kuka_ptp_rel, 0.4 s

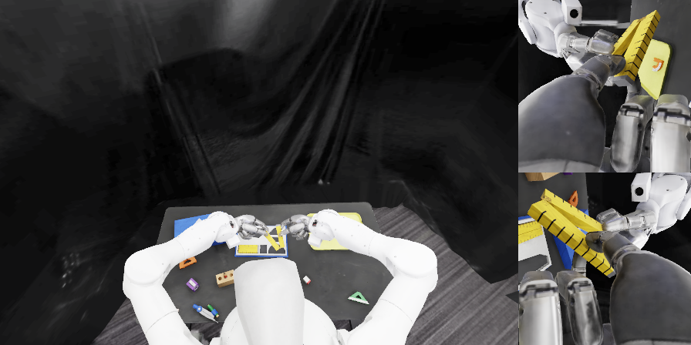R joints 101 -49 -27 92 -9 12 -15, 464 -65 241, -32 87 -37, -69 5 72, 9, tips -40 -87 194, -39 -102 193, -22 -77 99, -3 -78 93, 16 -85 82. L joints 103 -36 -30 84 -5 15 -12, 469 -13 244, -44 -83 -35, 69 -5 -72, 9, tips -44 82 193, -45 99 191, -28 75 100, -8 77 94, 9 86 86. Camera -46 25 1231, 66 -2 -75, -7 -100 -3

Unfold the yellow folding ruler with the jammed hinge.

R: PTP_REL {A1 -4.08, A2 -1.50, A3 1.21, A4 -0.80, A5 4.87, A6 -3.31, A7 4.81}
R: GRIP(0.0)
L: PTP_REL {A1 -3.37, A2 -3.72, A3 0.47, A4 1.78, A5 2.94, A6 -4.35, A7 4.07}
L: GRIP(0.0)
